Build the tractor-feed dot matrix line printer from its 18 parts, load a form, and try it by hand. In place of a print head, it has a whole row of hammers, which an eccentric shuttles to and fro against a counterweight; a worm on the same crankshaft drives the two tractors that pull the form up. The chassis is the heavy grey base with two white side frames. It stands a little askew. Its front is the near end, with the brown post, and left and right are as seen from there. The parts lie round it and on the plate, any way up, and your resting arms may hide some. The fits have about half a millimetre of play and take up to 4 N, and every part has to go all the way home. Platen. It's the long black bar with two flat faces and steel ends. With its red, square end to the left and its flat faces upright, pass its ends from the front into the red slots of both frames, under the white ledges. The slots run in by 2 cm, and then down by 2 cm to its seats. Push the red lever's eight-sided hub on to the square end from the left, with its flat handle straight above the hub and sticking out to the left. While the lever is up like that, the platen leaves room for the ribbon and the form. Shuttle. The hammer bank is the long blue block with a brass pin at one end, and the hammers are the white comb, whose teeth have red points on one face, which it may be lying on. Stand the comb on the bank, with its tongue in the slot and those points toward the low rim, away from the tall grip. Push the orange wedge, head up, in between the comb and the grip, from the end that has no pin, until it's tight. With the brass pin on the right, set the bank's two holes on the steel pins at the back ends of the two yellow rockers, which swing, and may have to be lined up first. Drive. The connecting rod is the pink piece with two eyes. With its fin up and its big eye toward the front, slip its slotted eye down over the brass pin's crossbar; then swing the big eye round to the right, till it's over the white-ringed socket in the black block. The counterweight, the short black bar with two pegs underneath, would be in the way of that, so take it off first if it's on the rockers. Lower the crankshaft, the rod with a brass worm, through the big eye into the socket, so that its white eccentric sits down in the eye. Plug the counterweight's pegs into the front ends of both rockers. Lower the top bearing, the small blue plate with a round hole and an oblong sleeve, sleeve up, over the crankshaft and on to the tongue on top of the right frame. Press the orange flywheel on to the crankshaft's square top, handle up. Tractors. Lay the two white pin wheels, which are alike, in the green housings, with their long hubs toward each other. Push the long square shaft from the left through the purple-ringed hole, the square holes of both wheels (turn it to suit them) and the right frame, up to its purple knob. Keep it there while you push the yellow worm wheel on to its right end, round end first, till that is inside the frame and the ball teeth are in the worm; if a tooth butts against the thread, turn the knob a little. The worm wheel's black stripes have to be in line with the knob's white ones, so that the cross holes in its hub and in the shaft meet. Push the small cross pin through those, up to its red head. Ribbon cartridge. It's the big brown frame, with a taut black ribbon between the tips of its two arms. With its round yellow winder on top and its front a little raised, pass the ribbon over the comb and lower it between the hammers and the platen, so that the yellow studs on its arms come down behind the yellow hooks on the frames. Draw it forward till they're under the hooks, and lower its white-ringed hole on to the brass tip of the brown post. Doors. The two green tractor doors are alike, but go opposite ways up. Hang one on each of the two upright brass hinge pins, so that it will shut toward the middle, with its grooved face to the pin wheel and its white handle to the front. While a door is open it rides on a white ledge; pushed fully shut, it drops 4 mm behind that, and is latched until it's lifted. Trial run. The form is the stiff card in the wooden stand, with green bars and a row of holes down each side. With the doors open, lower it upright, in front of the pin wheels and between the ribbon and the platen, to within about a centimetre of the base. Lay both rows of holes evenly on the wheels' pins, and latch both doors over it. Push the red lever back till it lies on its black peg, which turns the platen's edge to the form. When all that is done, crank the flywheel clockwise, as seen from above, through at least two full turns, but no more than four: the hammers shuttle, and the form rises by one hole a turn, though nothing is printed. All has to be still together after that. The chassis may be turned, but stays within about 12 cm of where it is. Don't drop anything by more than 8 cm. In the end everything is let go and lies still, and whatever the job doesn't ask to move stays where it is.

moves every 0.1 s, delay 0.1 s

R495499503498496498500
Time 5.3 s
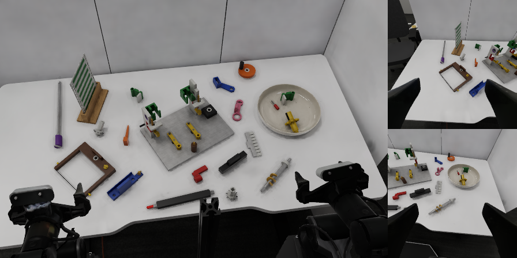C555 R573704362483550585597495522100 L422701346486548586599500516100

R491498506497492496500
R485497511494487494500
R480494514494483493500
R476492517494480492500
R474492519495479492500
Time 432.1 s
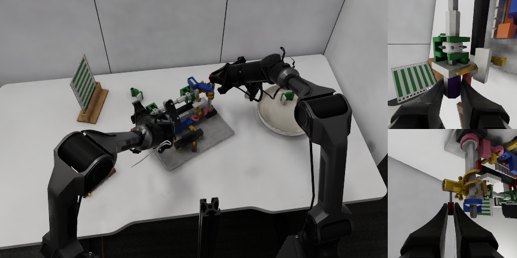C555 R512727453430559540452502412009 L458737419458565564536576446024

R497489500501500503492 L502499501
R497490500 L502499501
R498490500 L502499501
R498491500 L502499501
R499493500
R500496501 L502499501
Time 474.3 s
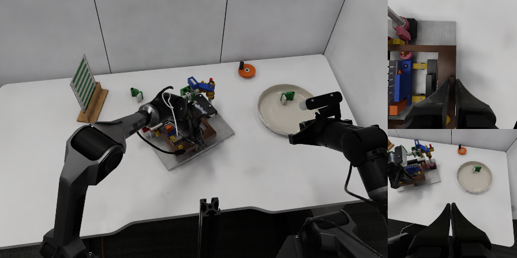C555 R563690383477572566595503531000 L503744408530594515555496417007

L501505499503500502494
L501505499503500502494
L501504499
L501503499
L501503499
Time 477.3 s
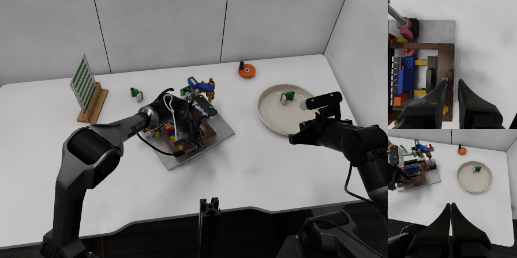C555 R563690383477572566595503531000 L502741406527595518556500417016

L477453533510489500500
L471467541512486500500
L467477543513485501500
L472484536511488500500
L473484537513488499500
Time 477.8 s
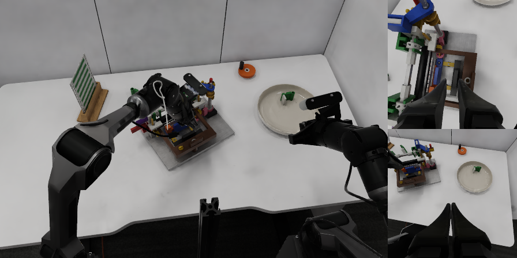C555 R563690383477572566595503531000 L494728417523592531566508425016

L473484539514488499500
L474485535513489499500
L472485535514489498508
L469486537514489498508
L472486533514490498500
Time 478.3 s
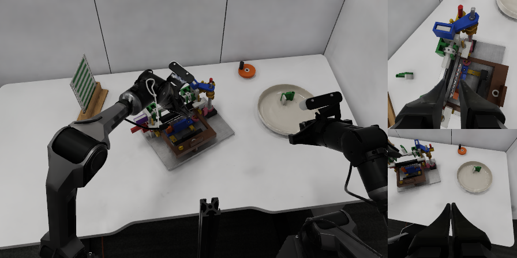C555 R563690383477572566595503531000 L487726428519587545575516436019

L470484534515490498500
L468483535515491497500
L472483531514492497500
L470482532515493496500
L467482533516492496500
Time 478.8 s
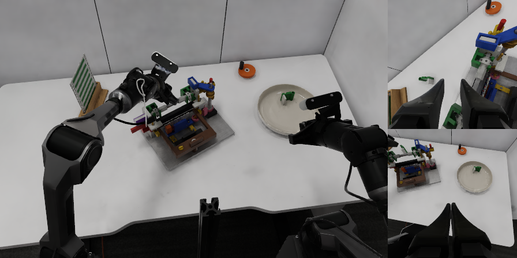C555 R563690383477572566595503531000 L475723441514577562584524451023

L470483529515494496500
L469483529516495495500
L466482529517496494500
L471483525516497494500
L469485523517500492500
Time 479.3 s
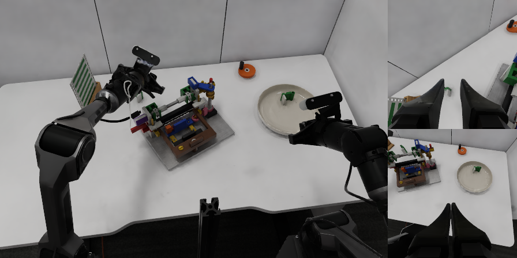C555 R563690383477572566595503531000 L464720451513565575588526462023

L467488522518503489500
L471496514515508485500
L475504507512512483500
L485518495506515483500
L492528488502517483500
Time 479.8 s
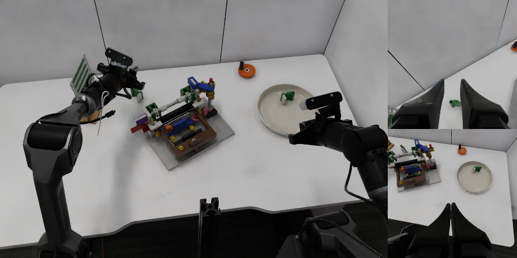C555 R563690383477572566595503531000 L451719457528544585591517461023

L497534487500514486500
L499537489500510489500
L499535491500507491500
L497533495502504495500
L495529498503502498500
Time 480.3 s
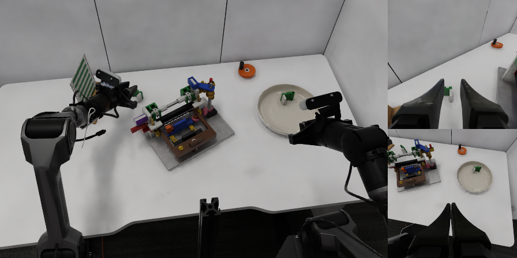C555 R563690383477572566595503531000 L450734452548539579585501448023

L495525501503500499500
L494520501503499500500
L494512502
L494509502
L494508502
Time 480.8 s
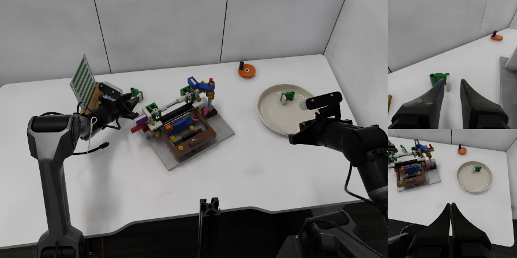C555 R563690383477572566595503531000 L450747451550537578584499446023

L493507502
L493505502502498500500
L494504502502498501500
L494504502503498501500
L494505501
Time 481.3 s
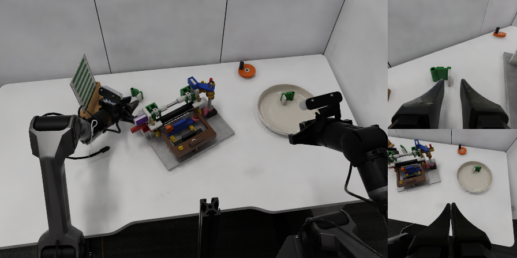C555 R563690383477572566595503531000 L449751451549537579585500447023

L494503501
L495500501
L495497502
L495497502
L495497502
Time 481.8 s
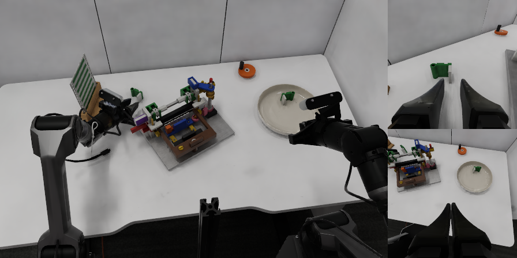C555 R563690383477572566595503531000 L449753451548537579585501448023

L496496502
L497497502
L497498502
L498498501
hold
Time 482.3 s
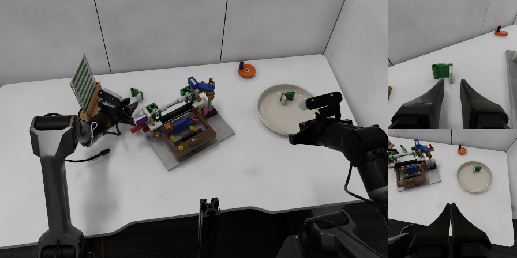C555 R563690383477572566595503531000 L448753451548536580585501448023

hold
hold
L505499507
L509499513500499499500
L507500513
L508503511
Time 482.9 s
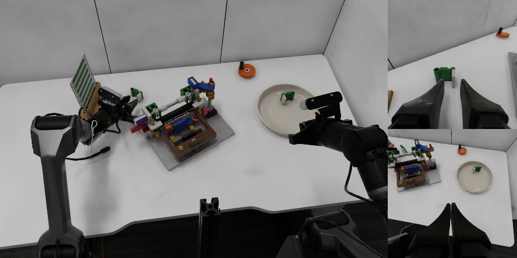C555 R563690383477572566595503531000 L448752453548534581586502448023

L508506510
L507507509
L505505506
L505505506
L505505506
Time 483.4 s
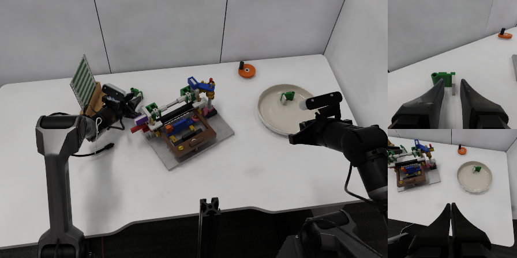C555 R563690383477572566595503531000 L451753457548534581586502449023

L506506507
L507507507
L505505505
L504504503
L502503501
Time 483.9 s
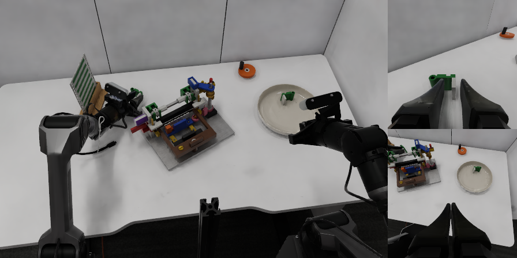C555 R563690383477572566595503531000 L452754459548534581586502449023

L502502501
L502502501
L502502501
L502502500
L502502500
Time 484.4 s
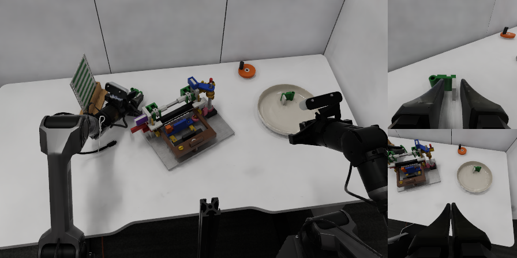C555 R563690383477572566595503531000 L452754460547535581586501449023

hold
hold
hold
hold
L500500500500499500477
L500500500500499500477
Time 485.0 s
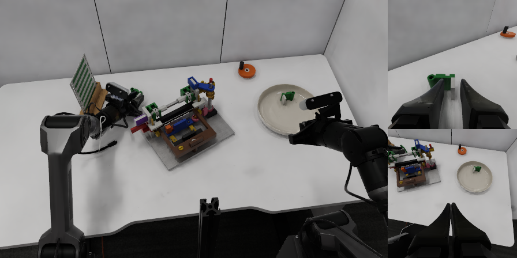C555 R563690383477572566595503531000 L453755460547535581586501449023

L500500499500499500491
L500500499501500501495
L500500499500500501495
L500500499500500501495
hold
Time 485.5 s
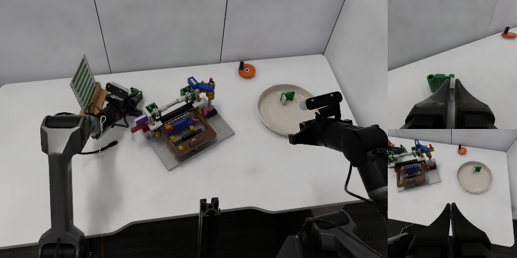C555 R563690383477572566595503531000 L452755460546535581587501450005

hold
hold
hold
L501487499
L501474499
L504454500
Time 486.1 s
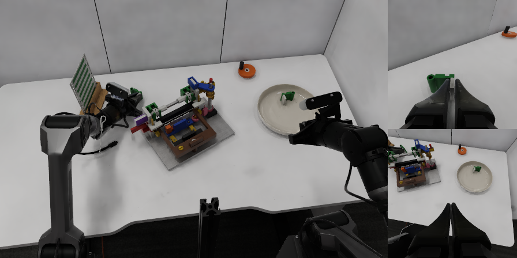C555 R563690383477572566595503531000 L452754459546536581587501450006

L506440500502501499495
L512434496504499499495
L517433492506497499495
L523437485507495499495
L526439481508494499495
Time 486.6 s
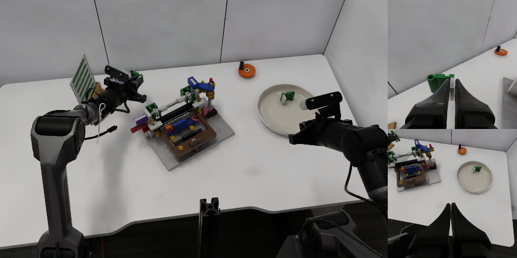C555 R563690383477572566595503531000 L457730458544532584588504452006

L526444474507493499495
L525448468506492499495
L521459465504493499495
L516468465502494499495
L511477470501495499495
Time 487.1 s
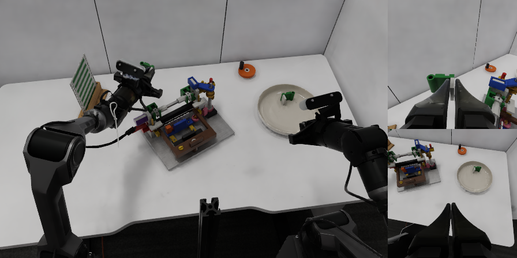C555 R563690383477572566595503531000 L468709445537525589591507460006

L509484468499496499495
L509488465498496499495
L509491465498497499495
L508497464497498499495
L506503463496498499495
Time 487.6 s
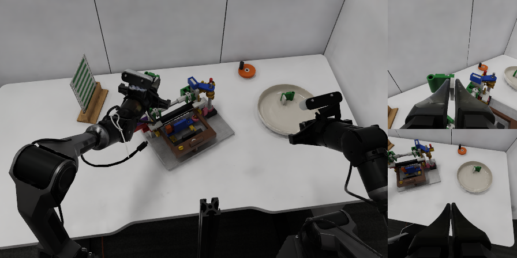C555 R563690383477572566595503531000 L473704432533527590593505464006

L506508462495499500495
L504505475497499500495
L502513484498499500495
L500519489
L500521490500499499495
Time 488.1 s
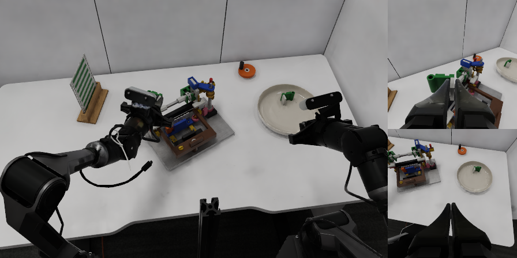C555 R563690383477572566595503531000 L475709418532534588594503465006

L500519493
L502513496
L503510499
L503508501501501499495
L502508502
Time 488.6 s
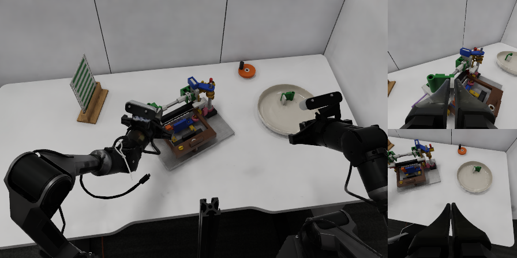C555 R563690383477572566595503531000 L475717414531536588594503466006

L502508501
L501507502
L501506502502500498495
L501506502502501498495
L502504502
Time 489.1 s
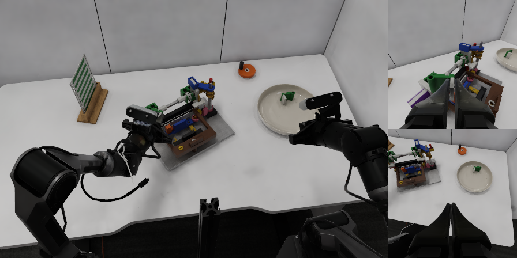C555 R563690383477572566595503531000 L475721413532536588594502465006

L501501503
L500499504
L500498504
L500498504
L500498504
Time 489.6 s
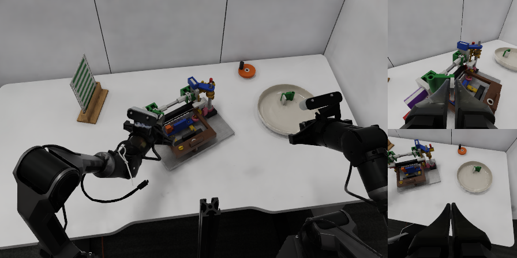C555 R563690383477572566595503531000 L476722413533536587593502464006

L500498503
L500498503
L500498502
hold
hold
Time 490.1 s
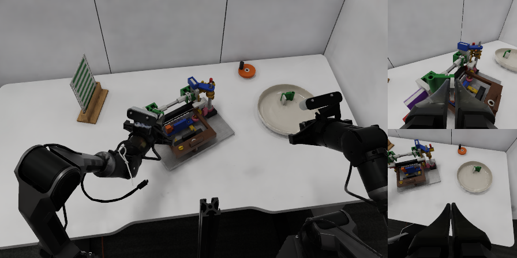C555 R563690383477572566595503531000 L476723413534535588593501464006

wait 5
L499503499
L498505499
L498505498
L498505498
L498505497
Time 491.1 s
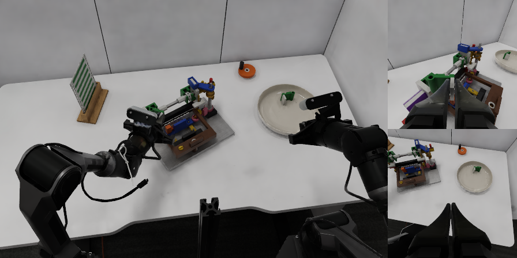C555 R563690383477572566595503531000 L476722414534533588593501464006

L498505497
L498505497
L498505497
L499503498
L500502499
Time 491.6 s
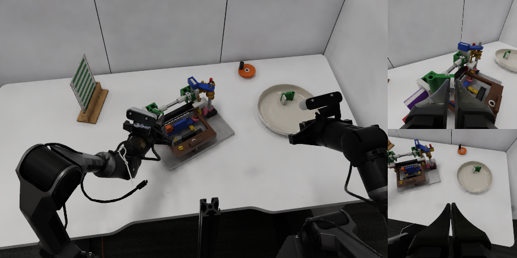C555 R563690383477572566595503531000 L476723413534534588593501464006

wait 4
L500501500
L500502499
hold
hold
L499501501
L499503501
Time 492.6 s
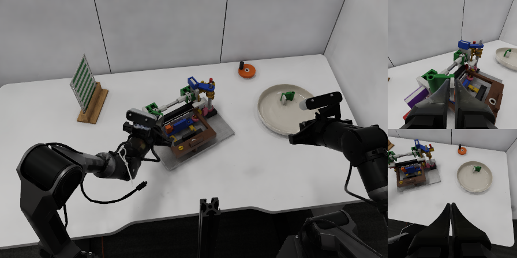C555 R563690383477572566595503531000 L475724413533534588593502464006

L500504500
L501504500
L501503500
L500504500
L500503500
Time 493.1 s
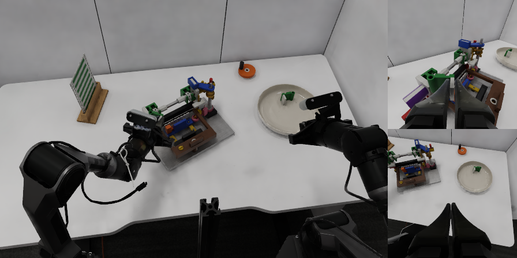C555 R563690383477572566595503531000 L475725413533534588593501464006

L500502500
hold
hold
L500505500
L500508500
L500510500
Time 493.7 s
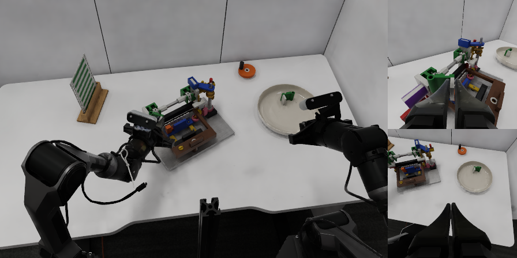C555 R563690383477572566595503531000 L475726413534534588593501464006

L500509500
L500507500
L500507500
L500508500499501499495
L500507500
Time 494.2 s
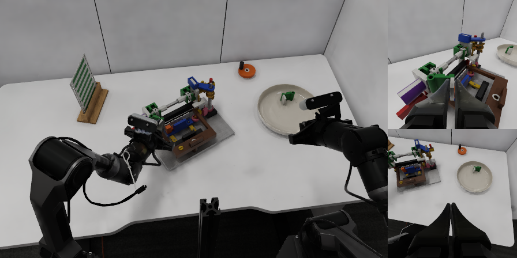C555 R563690383477572566595503531000 L475730414534534588593501464006

L500504499
L500502499
L500502499
L500502499
L500502499
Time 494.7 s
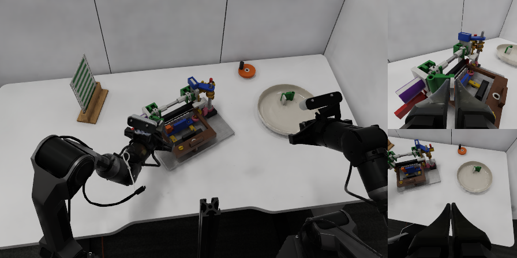C555 R563690383477572566595503531000 L475731414535534587593500463006

L500502499
L500502499
hold
L499502500
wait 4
R501501512501502499500 L500501500
R503503525503504499500 L500500500
R504504537505505499500 L500500500500500500514
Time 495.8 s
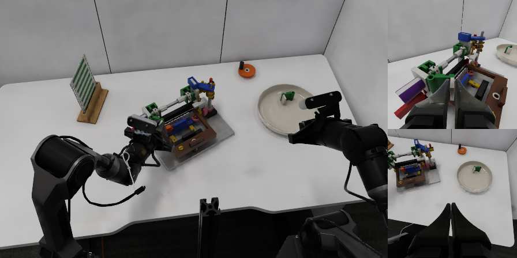C555 R563691384477572565595503531000 L475731414535534587593500463006

R506504544506506498500 L500500500500500500509
R506506541506505497500 L500500500500500500505
R507509540506505496500 L498494493
R508511540506505496500 L496490486
R509512540505505497500 L494488482
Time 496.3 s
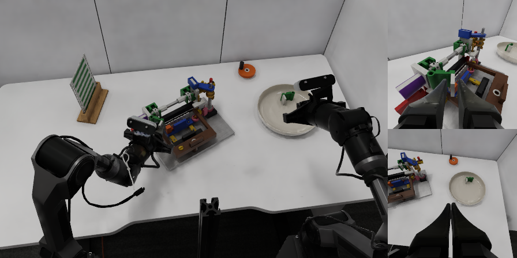C555 R564692400483568572597499525000 L475732413535536587593500463014

R510514540506504497523 L495480487
R510515540506503497523 L495473493
R509516539506503496515 L495469497501500499500
R509518538506502496500 L493468499499499499500
R509520537507501496500 L491468502496499498500
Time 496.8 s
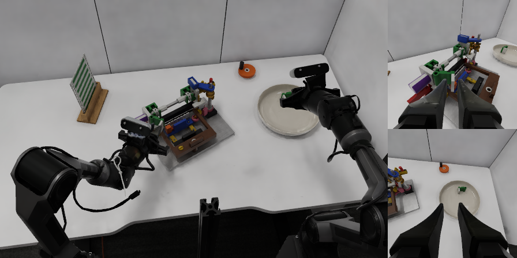C555 R568699418490563577598493518021 L472725407535536586593499462014

R510521536506501497500 L490467505496499498500
R509523534507500497500 L487466503495499498500
R509525533507500497500 L485465500495500499500
R508525531506500498500 L485466498495500499500
R508527529506499499500 L482467495496499500500
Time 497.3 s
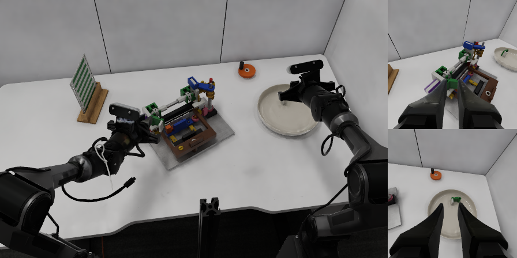C555 R571708434494557582598488516021 L466715408534544583594494465014

R508530528506498500500 L480466492496498501500
R507530526507497500500 L479467491496498501500
R505533522506496501500 L476466488496498501500
R505535519507496502500 L474467485496498502500
R505534516506497502500 L475468483496498502500
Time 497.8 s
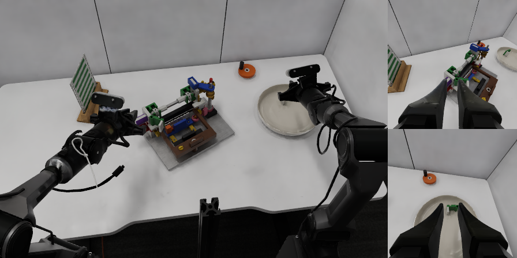C555 R575721445492551586598487516021 L457704404530552580595493470014

R503535512506496503500 L475470480496497502500
R502536509506495504500 L473471477496496503500
R502535507506495505500 L473473476496495504500
R500534502506495506500 L473475474496495504500
R499533499506496507500 L472476472496494503500
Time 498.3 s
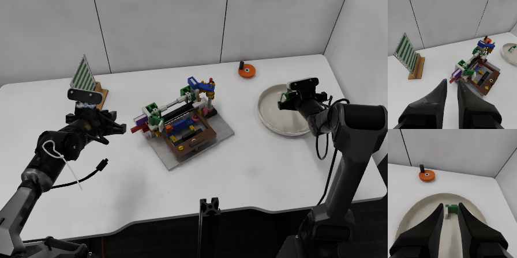C555 R577737451486544589598491520021 L446695395523560577597494476014

R499530497506496508500 L474478472497494503500
R499525495505497507500 L475480470497494503500
R499520493504497507500 L475481467497493503500
R498516493503498506500 L476483468497493503500
R498509494502498505500 L479486469497493503500
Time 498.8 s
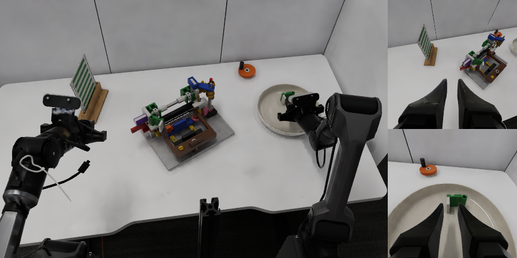C555 R577748451480537591597498523021 L436690384514566573599496484014

R497503495501499503500 L482489472498494503500
R497500496 L485491475498495503500
R497500496 L488492479499496502500
R497500496 L492491486501497501500
R497500496 L495495490502498501500
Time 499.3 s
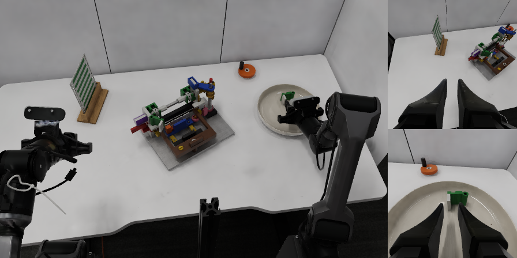C555 R577751450478535591597501524021 L428687372505571570600499495014

R498500497 L497498493
R498500498 L497501494502500501500
L498504494501500501500
L500503495
L500503495501500501500
